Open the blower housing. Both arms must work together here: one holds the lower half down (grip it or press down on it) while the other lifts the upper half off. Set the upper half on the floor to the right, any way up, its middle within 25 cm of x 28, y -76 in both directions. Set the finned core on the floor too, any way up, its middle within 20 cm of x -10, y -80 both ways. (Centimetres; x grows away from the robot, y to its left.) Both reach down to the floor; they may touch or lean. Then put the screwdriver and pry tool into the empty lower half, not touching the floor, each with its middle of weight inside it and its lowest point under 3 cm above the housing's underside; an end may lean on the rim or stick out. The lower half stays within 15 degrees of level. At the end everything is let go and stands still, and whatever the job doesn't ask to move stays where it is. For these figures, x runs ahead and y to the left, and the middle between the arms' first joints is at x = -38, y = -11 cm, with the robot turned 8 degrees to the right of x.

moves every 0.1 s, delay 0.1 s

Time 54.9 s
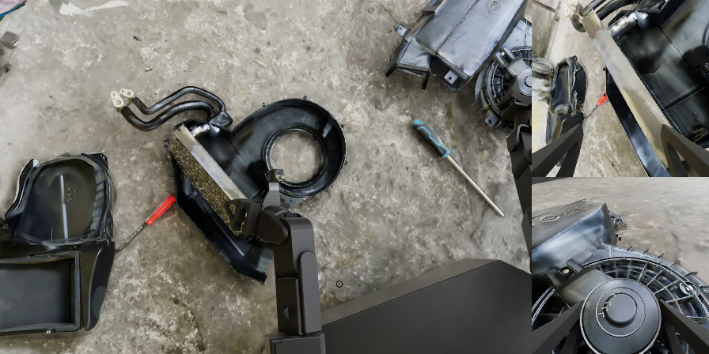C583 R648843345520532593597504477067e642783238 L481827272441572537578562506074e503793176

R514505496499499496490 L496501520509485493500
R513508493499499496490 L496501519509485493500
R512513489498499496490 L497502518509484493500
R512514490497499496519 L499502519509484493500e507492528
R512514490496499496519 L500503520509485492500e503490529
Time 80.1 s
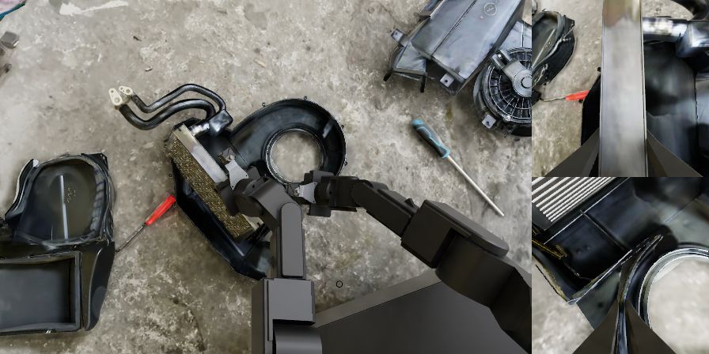C583 R511861281436576508508496600006e592773249 L469841285439575527571536561031e496782202

R526526485496500493495
R526526486497500493495
R526526486497500493495
R521521488496500492495 L500499499
R516516491496500493495 L500498499
R511510494497500493495 L500497499
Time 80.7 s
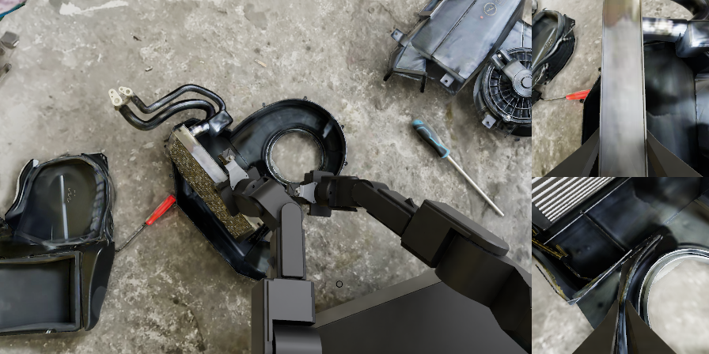C583 R511861281436577508507496600006e592773250 L469841285440575527571535561031e496782202

R506505498497500494495 L497496498
R502502499498500496521 L495486498
R500500501498500497521 L492476498
R498487502499500499517 L490468500
R495471506 L490466501502500502490
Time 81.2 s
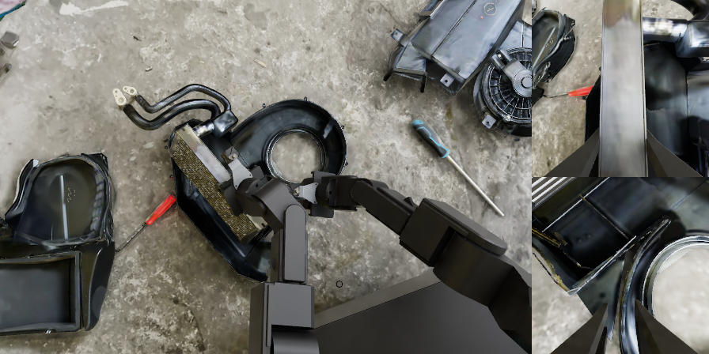C583 R514864280444583504507499600025e592773250 L471835284441577525572535560031e494782200

R491463515496507507500 L495468499502503502490
R498469521492513506500 L497470497501505503490
R500473526491516504500 L500473493501510504490
R501474526490516504500 L502474491501514504490
R504477524490516504500 L505476490500515505490
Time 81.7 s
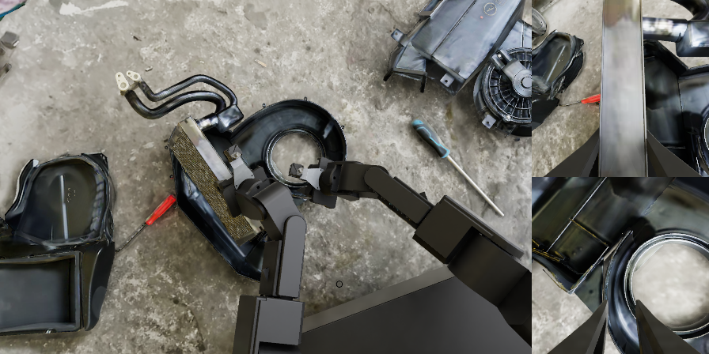C583 R515853285444583504521510597026e600776249 L472822284442576531576536554031e488781195

R506476526490516503500 L507476493501515505490
R509473523490516503540 L511480498501515504490
R511470519490516503540 L514484500501515504490
R514466514491516505531e522512489 L517492502500514503490
R516463511492516505512e523513487 L519497503499514503490
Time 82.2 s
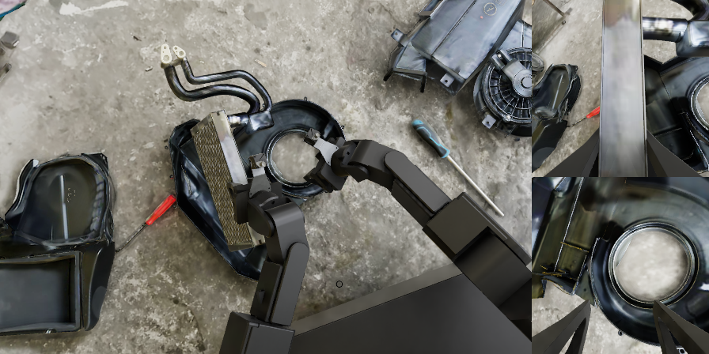C583 R522843294444583501549532581063e605779246 L481812282450572548586542528031e479780187

R511474509498507502500 L509499501499508502490
R506470508497508505500 L508499502500508502490e500501496
R511465508492513504500 L511499505500511503490e499500497
R507471507496509505500 L506499502500506502490
R509472508497509504500 L509498504500507502490
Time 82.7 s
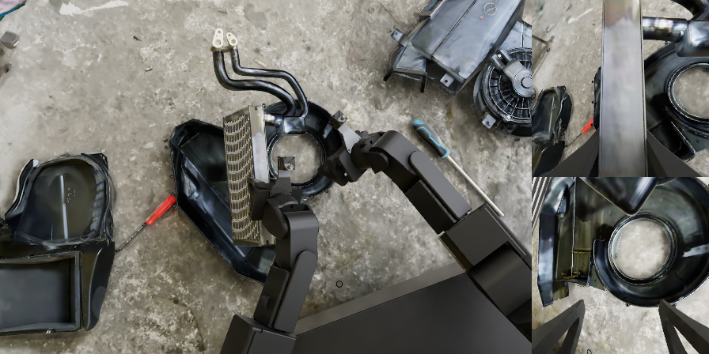C583 R531832296444583501564543564070e612784240 L491812284459571557589545509031e478780186

R516468507492513502500 L514498507500511503490
R509472507496509504500 L510497506500508502490
R509470508497509504500 L510494508501508502490
R516468507492513503500e510500500 L511492512501511503490
R509472507496510504500e511499503 L507491510501508502490
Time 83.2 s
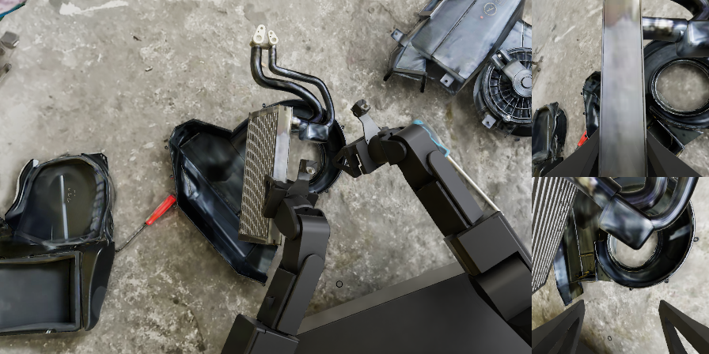C583 R538822298444583499574551544070e615786237 L500814285467571563587548491031e478779187

R513473508498508502500 L509491510502508501490
R514469505492511502500 L512492512502511503490
R507472505496508503500 L507492510501507502490
R507471508497509503500e510495510 L509492511501508501490
R511469506492513503500e513492514 L514492514501511502490
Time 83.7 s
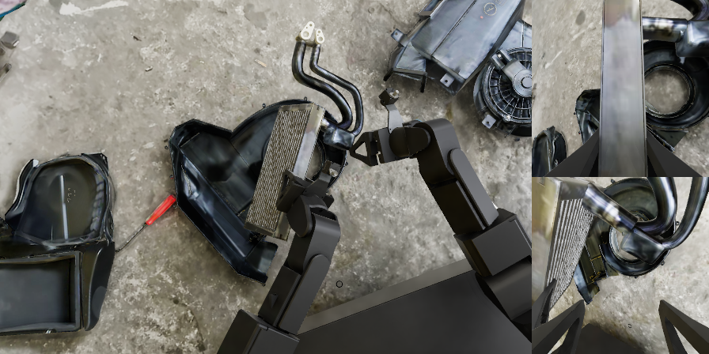C583 R546813299443582499580556522070e618786237 L510814287478570568582551475031e477777190

R511466513494513501500 L519492515501513503490
R501463517494514502500 L518493514501513503490
R487467518493514503500e489485524 L508494512501507502490
R476471517493514505500e485483526 L497495509
R470479516493511502500 L492496508
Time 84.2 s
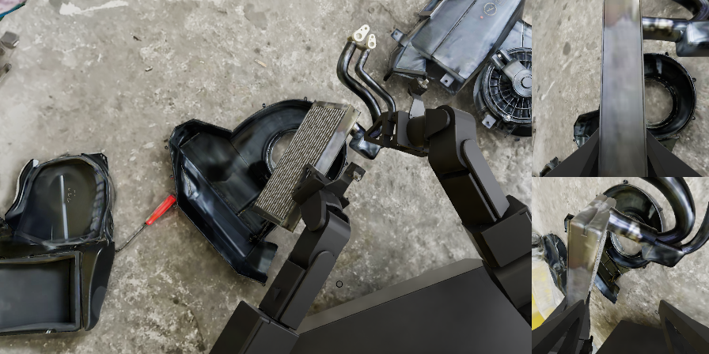C583 R550803303442582500581557487070e619783243 L520813289490569571573554458031e476775194

R467488516490513502500 L492496508
R459494510490512503500 L492496508
R461496508491511503500e469483516 L492496508
R468504503495506502500e481487512 L493497507
R474509500 L495498505
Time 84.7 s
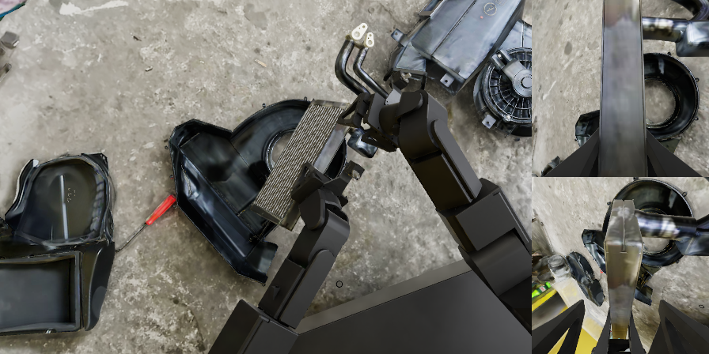C583 R537801308440580500573555460070e607777250 L519812290489569571573555459031e476775194

R481506496 L498498504
R476504490498498502500 L500498503
R479506493e491497501 L501498502
R479508493e492497501
R484506495
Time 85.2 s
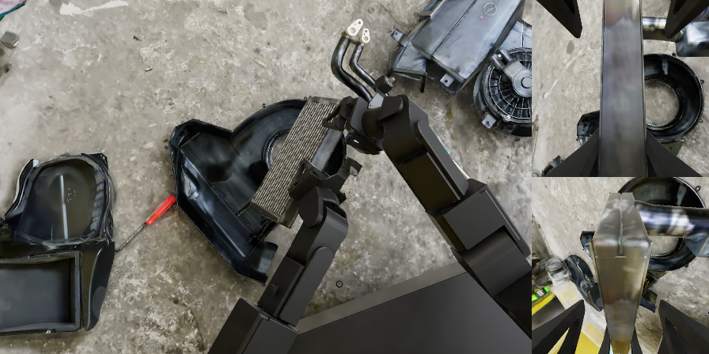C583 R530807307440580500574554460070e603776251 L518812291488569572574555460031e476774195

R485503496500499501485
R484501497500499502485
R486501497500499502492
R487501498
R487501498e497495505
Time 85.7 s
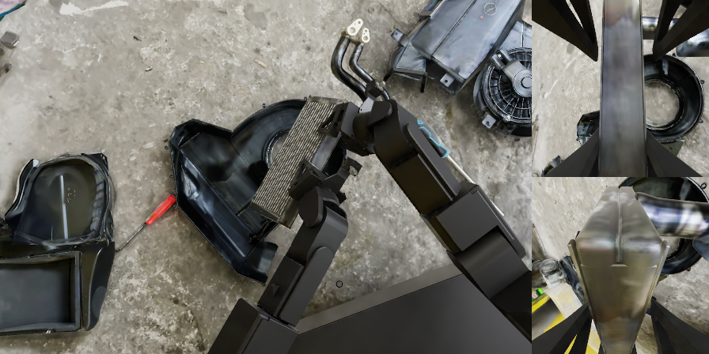C583 R527811306442581500575554461054e601776250 L518812291488569572574555460031e476774195

R486501498e496495505
R493500501
R494496504501500500460
R494493504501500501460
R494492504501500501460
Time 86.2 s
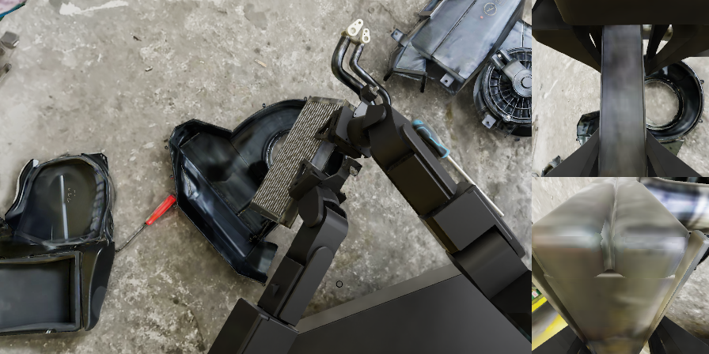C583 R525813305441580499574554460036e601776250 L518812291489569571574554460031e476774195

R495494502500500501470 L497500500
R495495502500500501470 L497500500
R495495503501500501470 L497500500
R495495502 L497500500
R496496501 L498501499
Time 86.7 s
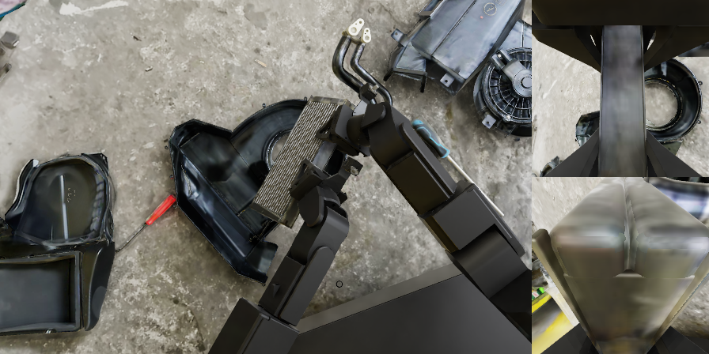C583 R524813305441580499574554460031e600775251 L518812292489569572574554460031e476775195

R497496502
R497496501 L498501499
R498497501
R498497501
R498497501
R498497501
R499498500 L500501499
R499498500 L501502499
L501502499
R497494503 L501505495499500500540
R495490505 L501509492499500500540
R493485508 L501514489499500500540
R488476510502498502490 L500523484497500500540
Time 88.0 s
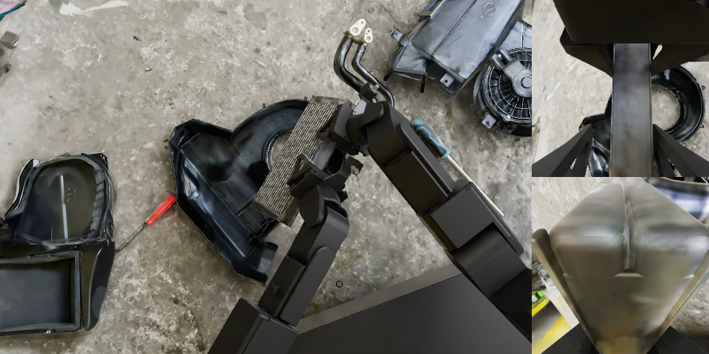C583 R525814306443582499575552458031e600774251 L518809293489566574574555462063e476774195

R487476508502498503490 L503511479495500500529
R489481504502498503490 L508497474494500500516
R492488500501498503490e503495507 L511491479497501499500
R493490499501498502490e504495507 L512487482497501499500
R498490503503498501490 L509486480496500499500
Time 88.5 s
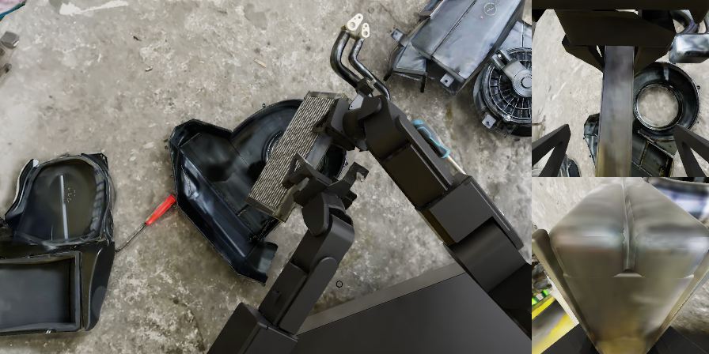C583 R522811307441581498574553458031e599772254 L520803288488566574574556462099e474774193

R501488509504499501490 L509488483497501499500
R512485510502503502490 L504488483497501499500
R524483512501507502490 L498487482497501499500
R534486512501509502490 L483491481
R539494509500509501490 L471499481
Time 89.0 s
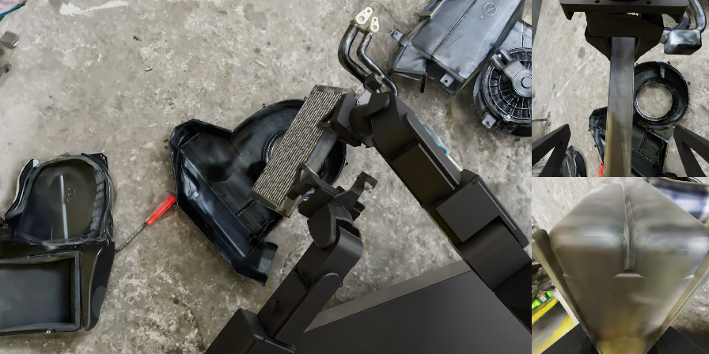C583 R527805310441581503572554456031e602772255 L521791282489566574574555462099e471772191

R524503500499504500490 L476509485496499501500
R522501499499503500490 L479511485495499500500e490498481
R526495499499505501490 L483511484495501499500
R527494502501505501490 L479511482496499499500
R535497506501506499490 L487518484494499500500
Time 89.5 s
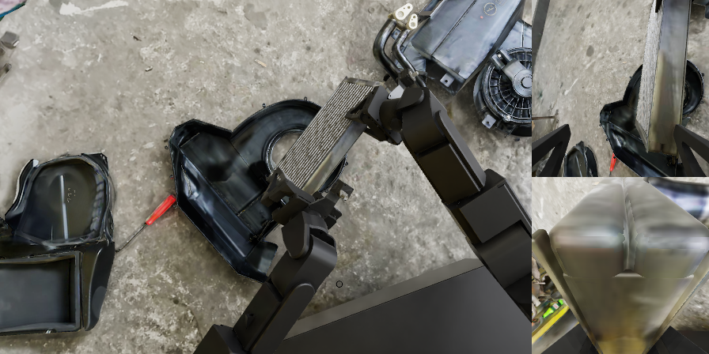C583 R540802313441580509566554449031e611774254 L508786279488565575573557463099e463768185

R538498504499506499490 L501520488494500499500
R533498502499505500490 L505519490495501498500
R534500502500505500490 L505519490495500498500
R536501501499505500490 L504519489495500498500
R537503500499505500490 L505519490495500498500
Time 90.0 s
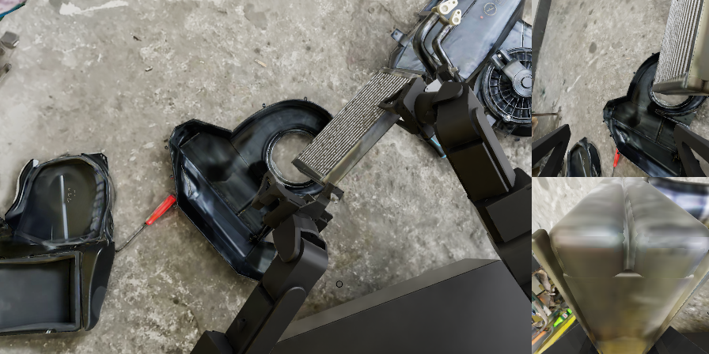C583 R556798317442580515561554442031e621775254 L506786278488565575573557463099e461767183

R539504501500506499490 L503515492496500499500
R539504500499506500490 L502508497
R538504500499505500490 L501506498
R540505500499505500490 L501506498
R541505499499505500490 L501505498
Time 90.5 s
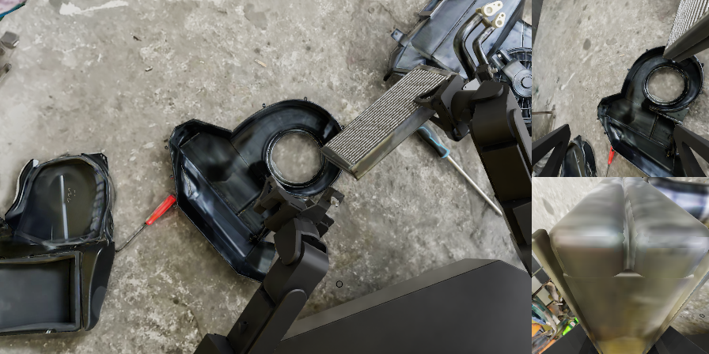C583 R573798319444580521555554437031e632776251 L507789276489567573574555461099e461768181

R541505498498506499490 L501504499
R540505497498506499490 L500502500
R540504497499505500490
R540505496499505500490
R542506495499506499490
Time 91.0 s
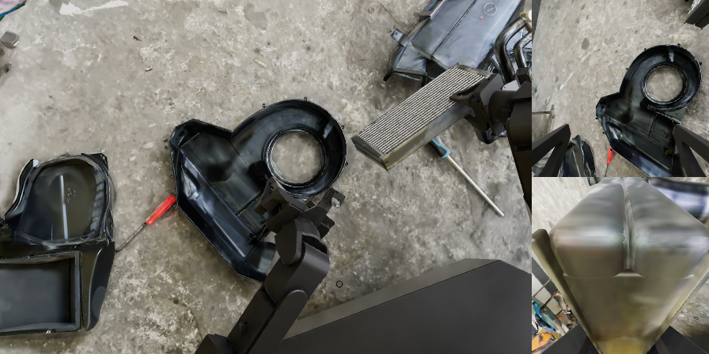C583 R591798320446581525548554431031e643777247 L507790276489568573574554461099e462768181

R542505493499506499490
R540504492499505499490
R541504491499505499490
R542503490499506499490
R542504490499506499490
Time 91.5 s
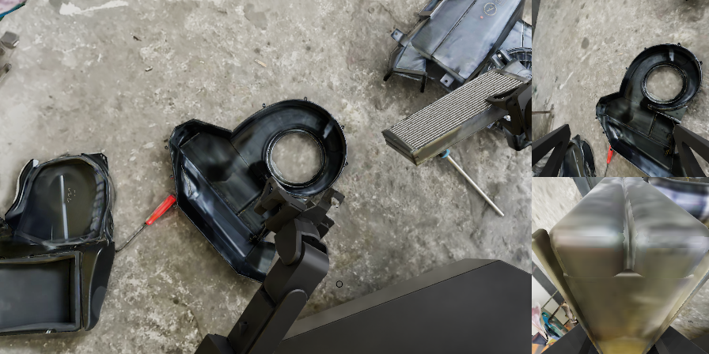C583 R609799319449581530541553426031e652777240 L507790276489568572574554460099e462768181

R542504489499506499490
R542503488499505499490
R541503487499505499490
R543503488499506499490
R543502488499506499490
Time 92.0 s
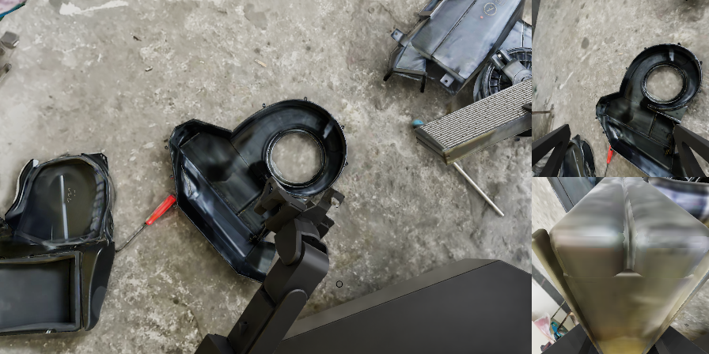C583 R627800315452581535534553422031e661777232 L507790276489568572574554460099e462768181

R542502488499506499490
R543501488499506498490
R543501488499505499490
R543501488499505498490
R545502488499506498490
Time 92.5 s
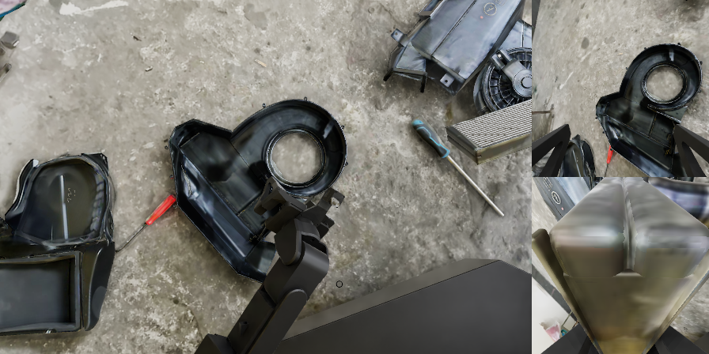C583 R644800311456581539526553419031e668777225 L507790276489568572574554460099e462768181

R545503487498506498490e525488481
R545505487497507499490e525487482
R548504487497507497490
R549504488498507498490
R545503487498506499490
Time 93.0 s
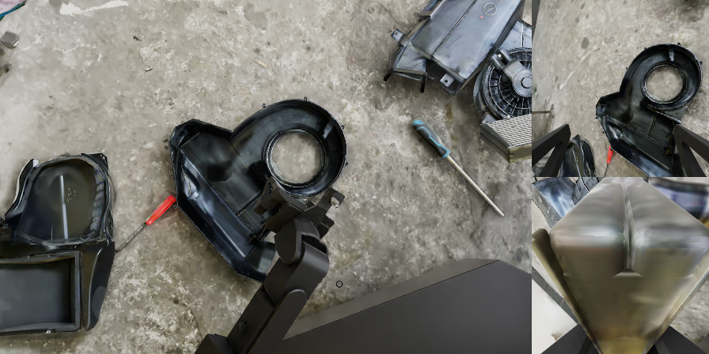C583 R662800307460580544518554417031e675774218 L507790276489568572574554460099e462768181

R546503487497507498490
R547503487497506498490
R546501488498506499490
R547502487497507499490
R547503487497507498490e520484488
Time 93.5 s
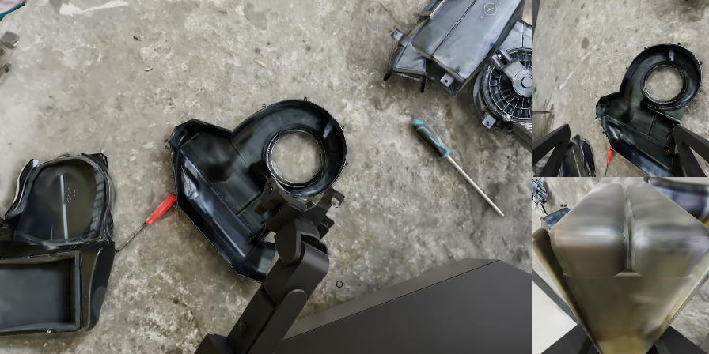C583 R677801304464581547510553416031e680772213 L507790276489568572574554460099e462768181

R544502487498507498490
R545507487497507497490
R545512489498508498490
R534510490497506499490
R530517489497504499490
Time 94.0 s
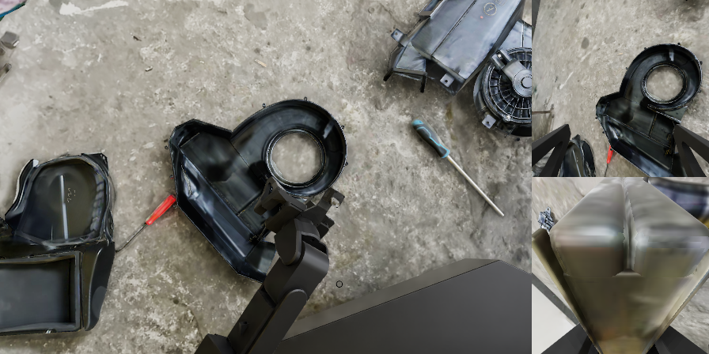C583 R695805300469581550500553415031e683770209 L507790276489568572574554460099e462768181

R529523491
R525518491497502499490
R518523491496502500490
R516527496
R513527495
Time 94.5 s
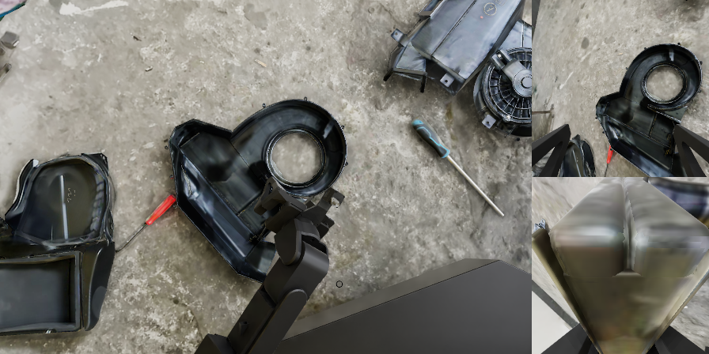C583 R703815298471582550501553415031e683770209 L507790276489568572574554460099e462768181

R508531495498502501490
R507534497
R507530496498501502490
R508532494497501501490
R510534496
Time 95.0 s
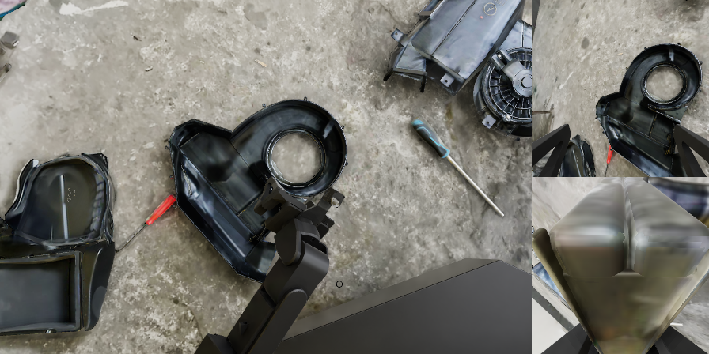C583 R705830298471582550501553415031e681771212 L507790276489568572574554460099e462768181

R509529496497502501490
R506531492496502501490
R503537490497501500490
R498539484495501501490
R494539478494501502490
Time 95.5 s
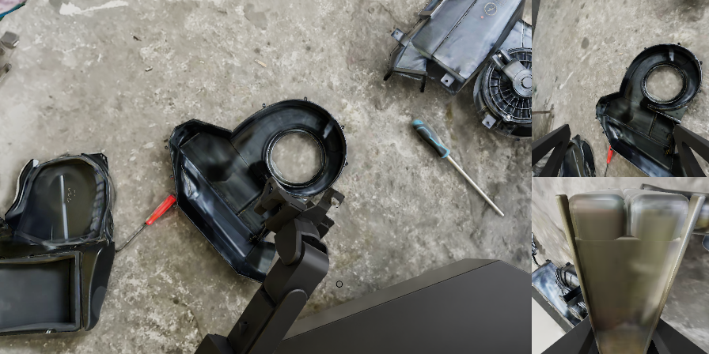C583 R709840300472580554501556417031e680770218 L507790276489568572574554460099e462768181

R492535476494501501490
R496523480496501501490
R502514484
R502513482
R502513481497502499490
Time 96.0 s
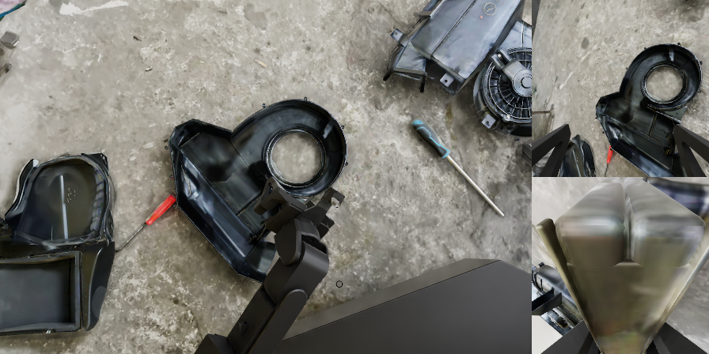C583 R703851296470581551501553415031e678772219 L507790276489568572574554460099e462768181

R503511482497502499490
R503511484497501499535
R504511484496501500535
R504512483496501500531
R505512482496502499511
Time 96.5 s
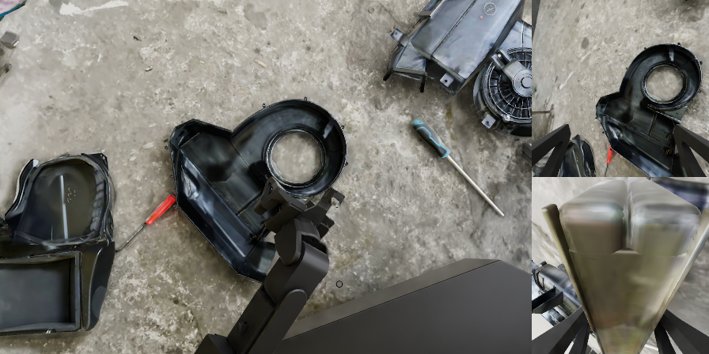C583 R702851296470580552501555416059e677773217 L507790276489568572574554460099e462768181

R505511483496501499500
R502509487497500500500
R499505495
R500502497
R500502498
